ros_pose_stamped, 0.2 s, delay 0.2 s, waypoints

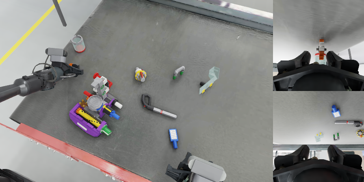R 284 -328 179, 82 -3 -57, 4 100 0, 39. L 526 269 46, 74 16 -66, -23 97 -2, 36. Camera 131 -195 760, 46 17 -87, 35 -94 0
right_pose: {position: {x: 0.2836, y: -0.3282, z: 0.1785}, orientation: {x: 0.016, y: 0.885, z: -0.008, w: 0.465}}
right_gripper: {position: 0.0394}
left_pose: {position: {x: 0.5261, y: 0.2691, z: 0.0463}, orientation: {x: -0.108, y: 0.903, z: 0.040, w: 0.413}}
left_gripper: {position: 0.0360}

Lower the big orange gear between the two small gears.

right_pose: {position: {x: 0.2836, y: -0.3282, z: 0.1787}, orientation: {x: 0.018, y: 0.885, z: -0.011, w: 0.464}}
right_gripper: {position: 0.0406}
left_pose: {position: {x: 0.5280, y: 0.2707, z: 0.0477}, orientation: {x: -0.117, y: 0.901, z: 0.041, w: 0.417}}
left_gripper: {position: 0.0310}
